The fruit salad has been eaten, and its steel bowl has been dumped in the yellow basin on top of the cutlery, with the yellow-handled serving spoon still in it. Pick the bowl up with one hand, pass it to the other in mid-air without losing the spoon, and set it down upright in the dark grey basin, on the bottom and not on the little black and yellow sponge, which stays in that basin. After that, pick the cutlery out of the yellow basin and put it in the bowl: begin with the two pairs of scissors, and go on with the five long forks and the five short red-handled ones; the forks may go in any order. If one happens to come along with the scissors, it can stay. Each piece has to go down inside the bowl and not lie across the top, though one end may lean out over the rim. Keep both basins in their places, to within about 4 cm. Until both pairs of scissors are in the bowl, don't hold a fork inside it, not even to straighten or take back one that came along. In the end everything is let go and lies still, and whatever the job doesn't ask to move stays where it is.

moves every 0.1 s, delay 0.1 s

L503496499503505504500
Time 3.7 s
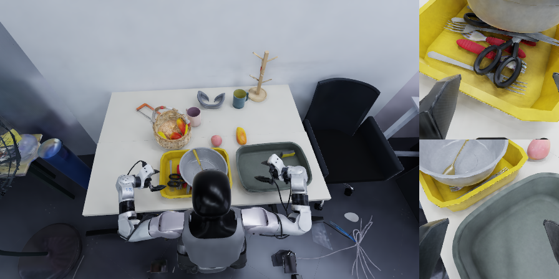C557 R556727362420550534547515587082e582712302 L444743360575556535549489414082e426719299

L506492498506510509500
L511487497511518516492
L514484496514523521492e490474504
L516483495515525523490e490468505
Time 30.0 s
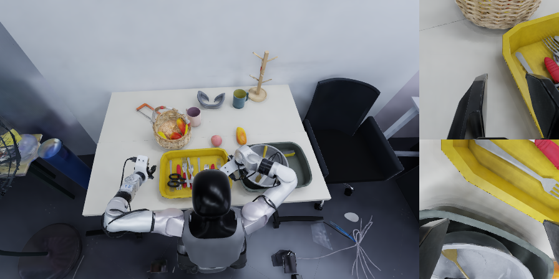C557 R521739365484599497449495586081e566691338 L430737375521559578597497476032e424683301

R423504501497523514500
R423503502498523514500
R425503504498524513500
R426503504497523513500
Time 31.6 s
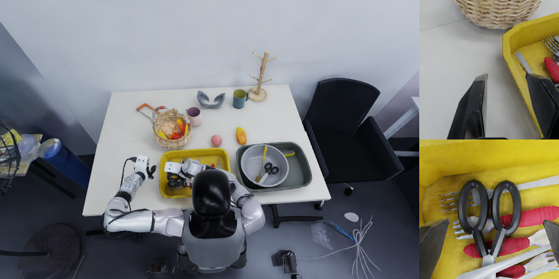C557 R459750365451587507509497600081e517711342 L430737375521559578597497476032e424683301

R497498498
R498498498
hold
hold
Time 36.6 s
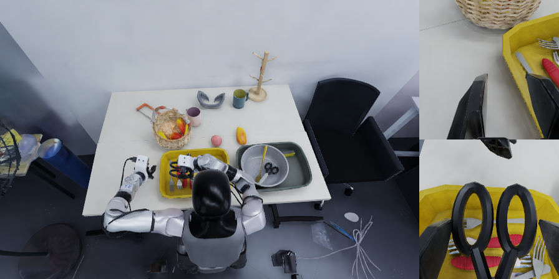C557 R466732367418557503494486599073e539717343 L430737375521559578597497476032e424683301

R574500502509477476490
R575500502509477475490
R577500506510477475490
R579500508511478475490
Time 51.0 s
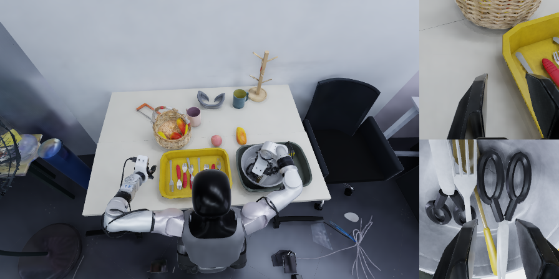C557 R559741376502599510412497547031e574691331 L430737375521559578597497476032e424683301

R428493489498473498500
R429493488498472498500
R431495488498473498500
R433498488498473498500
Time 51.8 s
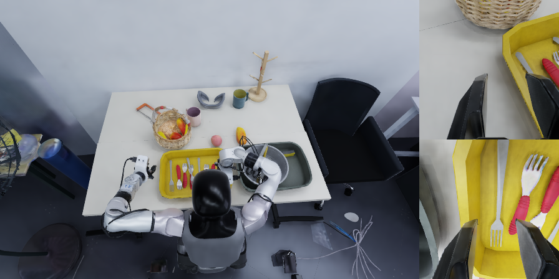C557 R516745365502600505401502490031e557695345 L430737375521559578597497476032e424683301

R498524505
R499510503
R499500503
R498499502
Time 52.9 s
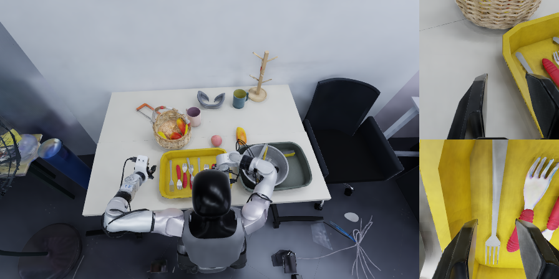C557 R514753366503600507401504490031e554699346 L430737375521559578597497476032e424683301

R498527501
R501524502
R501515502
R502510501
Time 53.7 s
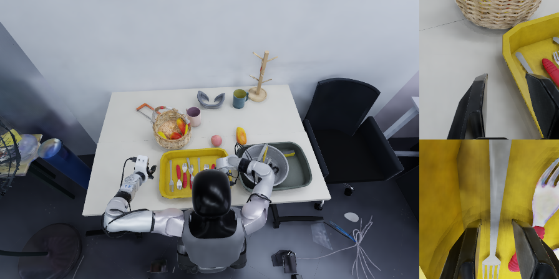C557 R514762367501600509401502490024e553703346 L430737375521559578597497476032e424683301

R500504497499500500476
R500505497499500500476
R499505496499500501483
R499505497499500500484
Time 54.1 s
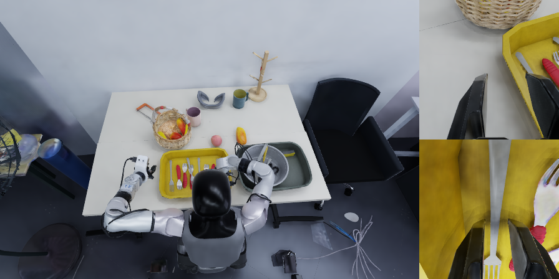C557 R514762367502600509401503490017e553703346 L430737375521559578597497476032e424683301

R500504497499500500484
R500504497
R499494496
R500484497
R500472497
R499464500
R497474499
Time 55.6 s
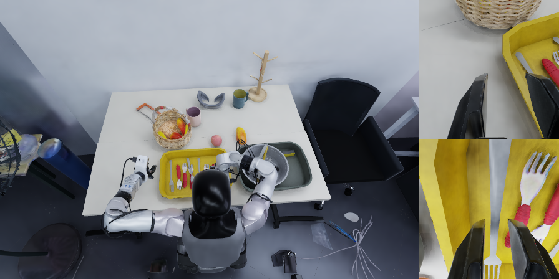C557 R514752367501600508400502490017e555697346 L430737375521559578597497476032e424683301

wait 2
R501484500
R503469500
R518458498499505501490
R532458495497509501490
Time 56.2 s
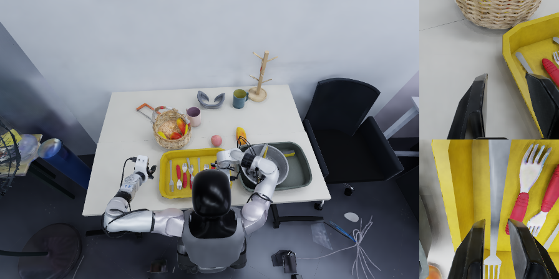C557 R515745368502600509400503492017e557694345 L430737375521559578597497476032e424683301

R551474493495517501490
R558491492495522502490e533486471
R566504492494527502490e532492468
R568511492493528501490
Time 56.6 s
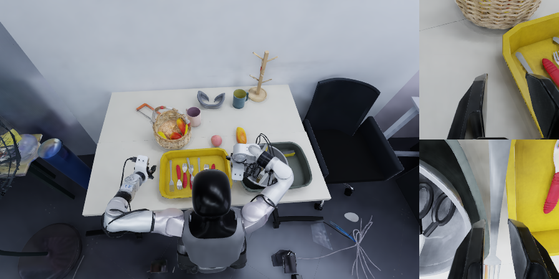C557 R533735368503600506401502515017e568688337 L430737375521559578597497476032e424683301

R568513492493528502490
R570512494494529501490
R562512495495526501490
R554512496495523501490
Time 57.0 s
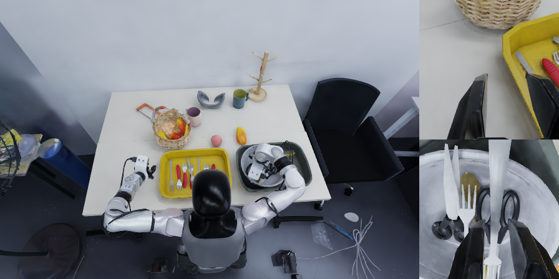C557 R556738367502600499412503547017e575687328 L430737375521559578597497476032e424683301

R537518496497515501490
R524523496498509500490
R512519496498503499490
R508511497
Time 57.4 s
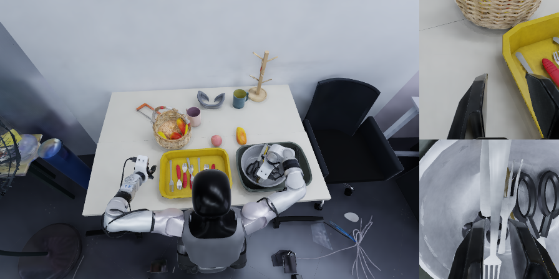C557 R567743367500600496420502560017e576689327 L430737375521559578597497476032e424683301

R506505497
R505505497
R504505496
R505504496
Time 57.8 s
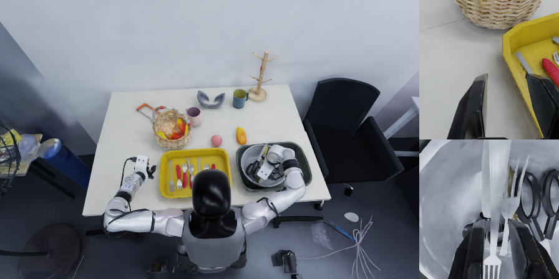C557 R568745367500600496420503560017e576690328 L430737375521559578597497476032e424683301

R504503497
R503502498
R502502498
R501501499
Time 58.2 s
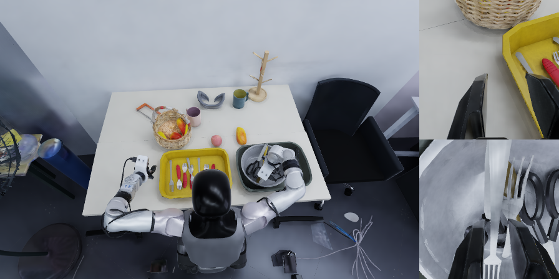C557 R568745367500600495421503561017e576690328 L430737375521559578597497476032e424683301

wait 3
R500500499500500500514
R500500500500500500514
R500499500500500500512
R499498501
R496484501
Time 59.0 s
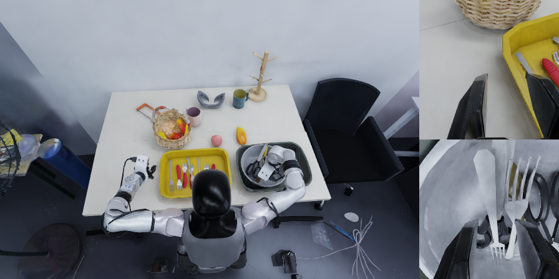C557 R569746366501600494421505561030e576689328 L430737375521559578597497476032e424683301

R492470502
R472469504503495502500
R455477505504490503500
R437491506506483503500
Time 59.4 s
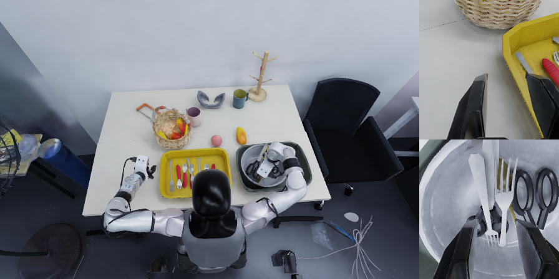C557 R565738367502600496419504559030e576687327 L430737375521559578597497476032e424683301

R429499508507481503500
R423505509509478502500
R423505510510479502500
R423504510510479502500
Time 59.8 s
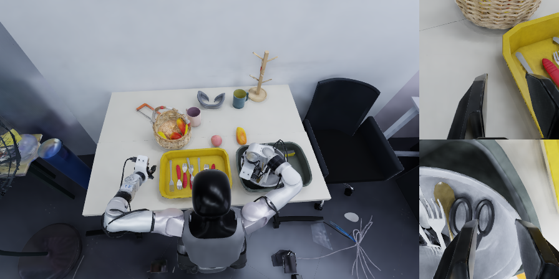C557 R541738367499600501408499538030e571687333 L430737375521559578597497476032e424683301

R424503511510479503500
R424503511510479503500
R425503512510479503500
R426503513510480503500
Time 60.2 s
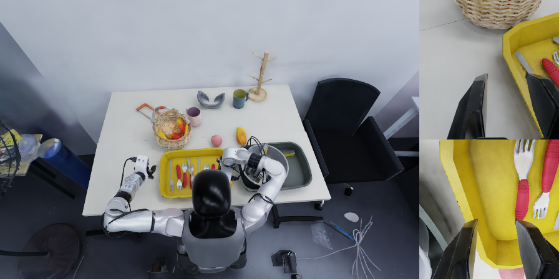C557 R513742367495599509401494510030e558690344 L430737375521559578597497476032e424683301

R427503514510481503500
R433503513510482502500
R439503513509483502500
R457511512507488501500
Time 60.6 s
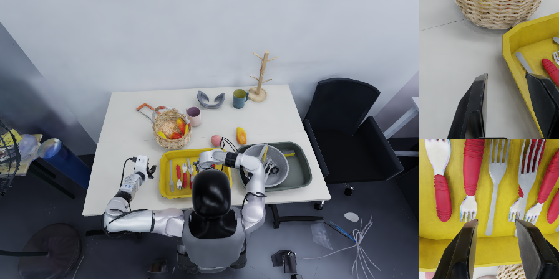C557 R488744369488598516402490485030e539694349 L430737375521559578597497476032e424683301

R470519511505493501500
R488514510503498501500
R495506506
R500499504
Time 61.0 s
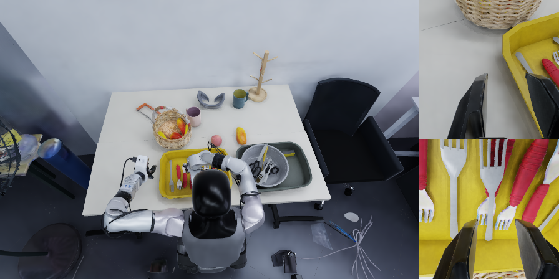C557 R478750371485597519403489476030e527696348 L430737375521559578597497476032e424683301

R499499502
R499499501
R499499501
R498499500
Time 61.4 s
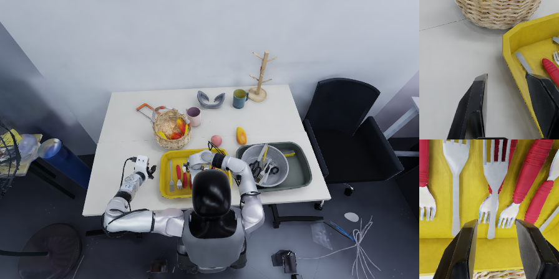C557 R478750372485597520403489477030e527697348 L430737375521559578597497476032e424683301

hold
hold
hold
hold
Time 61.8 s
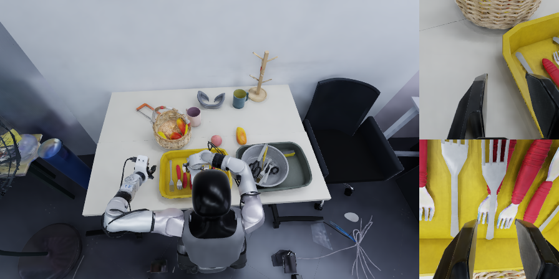C557 R478750372484597520403489476030e527697348 L430737375521559578597497476032e424683301

R499511503
R498524505500500502500
R498529505
R501526506
R501516504
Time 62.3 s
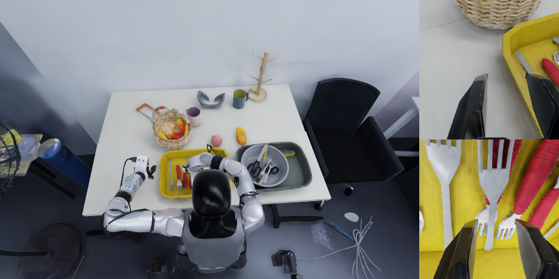C557 R477756373482596520404487476030e525700348 L430737375521559578597497476032e424683301

R502511502
R502506501500501499495
R501505499500500499495
R502503499
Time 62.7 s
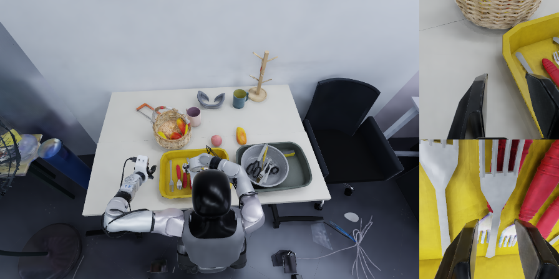C557 R476759374482596521404487476028e523702347 L430737375521559578597497476032e424683301

R502503499
R502503499499501500474
R501503499499501500474
R501503499500500500482
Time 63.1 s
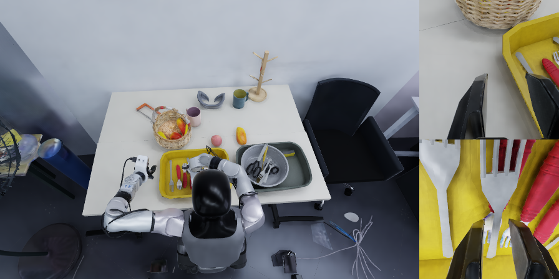C557 R477760374482596521404488476019e523702347 L430737375521559578597497476032e424683301

R501503499500500499482
R501502499499500499482
R501502499
R501492498
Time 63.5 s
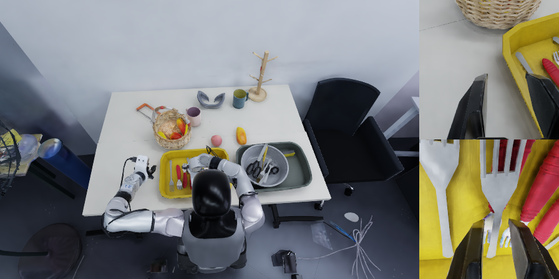C557 R477760374483596521404488476018e523702347 L430737375521559578597497476032e424683301

R501481499
R500470499
R495462499
R495474498
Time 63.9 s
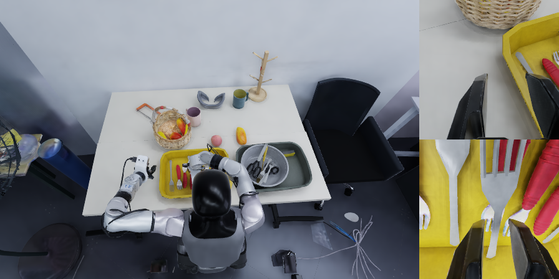C557 R478754375485597521403490477018e524699347 L430737375521559578597497476032e424683301

R495486497
R496494498
R496494499
R496494500
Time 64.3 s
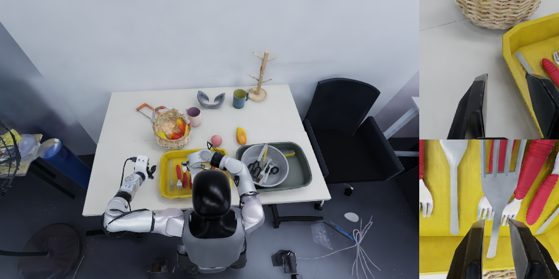C557 R478750374485597520403490477018e525697348 L430737375521559578597497476032e424683301

R496494500
R497496500
R498498499
hold
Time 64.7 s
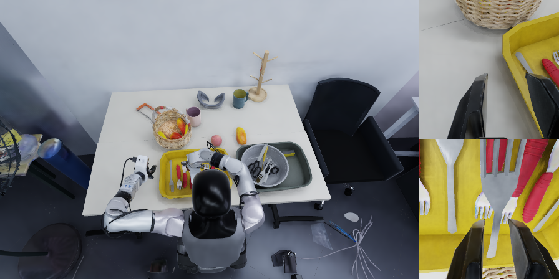C557 R477749374483597520404488476018e525696348 L430737375521559578597497476032e424683301

hold
hold
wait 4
R503485500
R507470500
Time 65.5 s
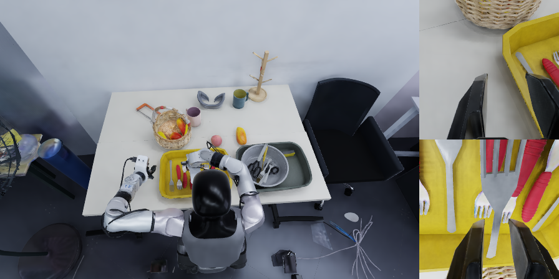C557 R477749374483596520403488477018e526696348 L430737375521559578597497476032e424683301

R524466497499504500490
R539473492498507498490
R555485490497510497490
R560495487495511496490
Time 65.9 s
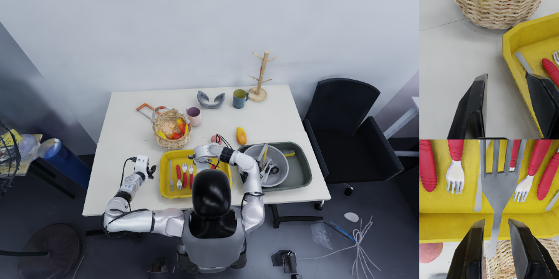C557 R488738375487597522402490484018e537690349 L430737375521559578597497476032e424683301

R565500487495512496490
R565499487496512496490
R566499488496512496490
R566499488495512496490
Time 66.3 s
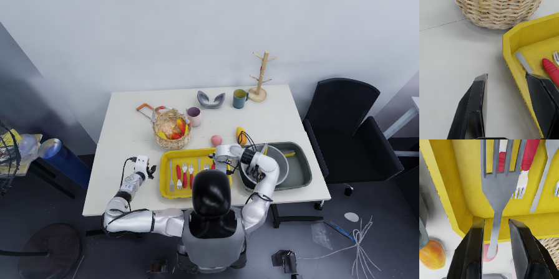C557 R516736373497598520400496504018e558687343 L430737375521559578597497476032e424683301

R567500489495512496490
R568501489495512496490
R569502489495513495490
R570502489495513495490
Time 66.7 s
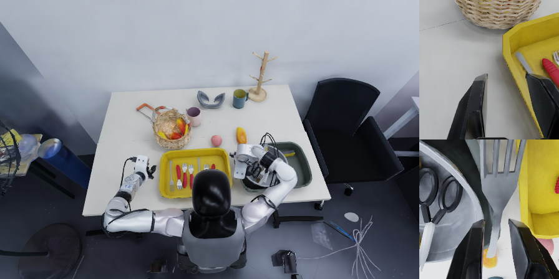C557 R537734372504599516402501519018e569685335 L430737375521559578597497476032e424683301

R571502491495513495490
R571502491495513496490
R563504493496512496490
R558505493496511496490
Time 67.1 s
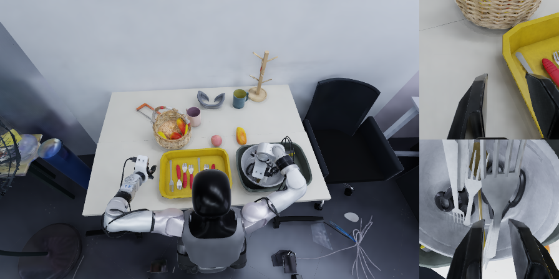C557 R560734370511599511407506535018e575684327 L430737375521559578597497476032e424683301

R540520494496507497490
R527532494497504498490
R514537496498501498490
R508533498
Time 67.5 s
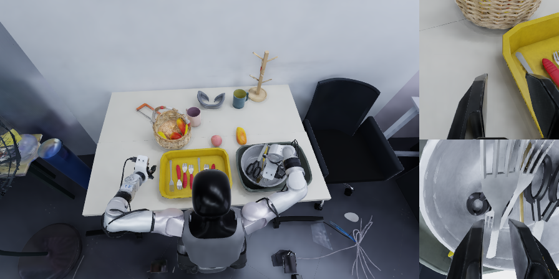C557 R572740369514599507410509542018e576686327 L430737375521559578597497476032e424683301

R505521499
R504511498
R503505497
R503505497
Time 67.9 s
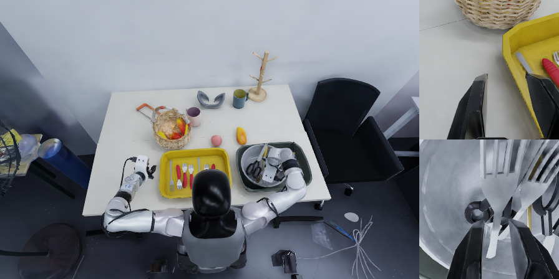C557 R573746370514599508410509542018e576689327 L430737375521559578597497476032e424683301

R503505496
R503505496
R503503497
R502502499
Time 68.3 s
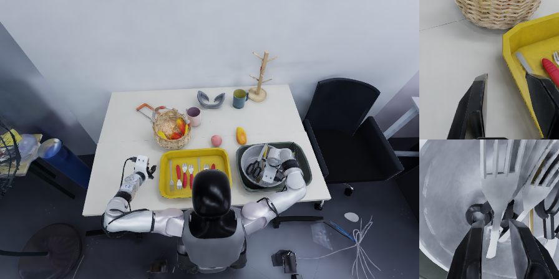C557 R573746369515599508410510542018e576689327 L430737375521559578597497476032e424683301

R501501499
hold
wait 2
R500500500500500500515
R500500500500500500515
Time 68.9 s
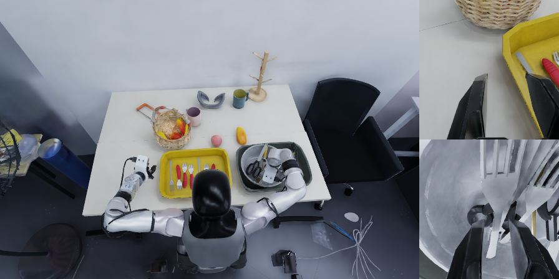C557 R574747369515599507410511542019e576689327 L430737375521559578597497476032e424683301

R500500500500500500512
R500499500
R497485500
R495471500
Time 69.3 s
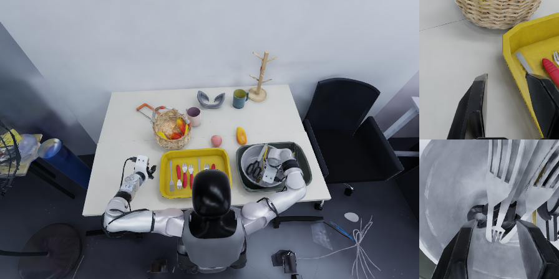C557 R574746369516599507410511542032e576688327 L430737375521559578597497476032e424683301

R474467502500497501500
R456473502500494502500
R438488504500490503500
R429498505501488504500
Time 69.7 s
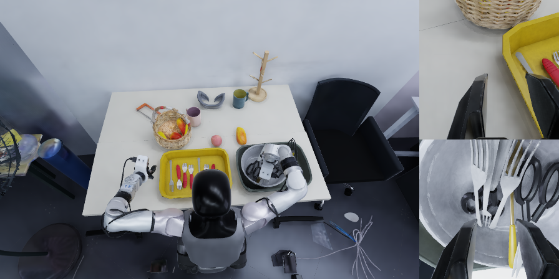C557 R566737370516598508408512538032e575686328 L430737375521559578597497476032e424683301

R423504506501487503500
R423504506502487503500
R422504507502487503500
R424503507502488503500
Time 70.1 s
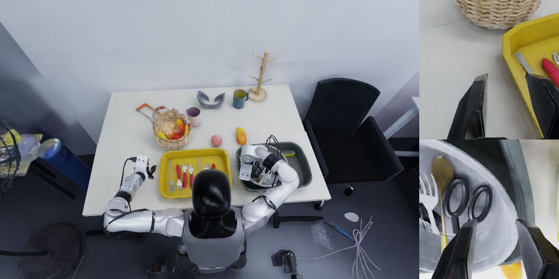C557 R540739370512599510403509522032e569687336 L430737375521559578597497476032e424683301

R424502507502489503500
R426502508503489503500
R427502509503489503500
R428501510503489503500
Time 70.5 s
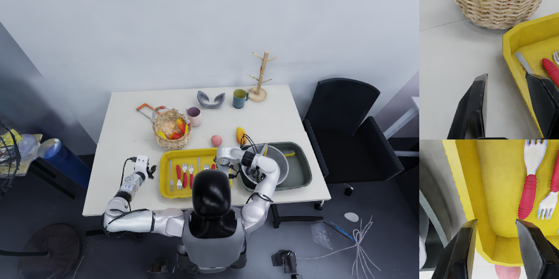C557 R510743370506599512400506503032e550691347 L430737375521559578597497476032e424683301

R434506511503490502500
R441512511503491502500
R463523511503495501500
R481531511
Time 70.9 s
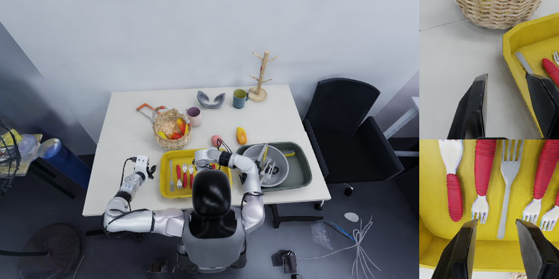C557 R490747370502599513400503492032e533695349 L430737375521559578597497476032e424683301

R496522509
R499509505
R500499504
R499498502
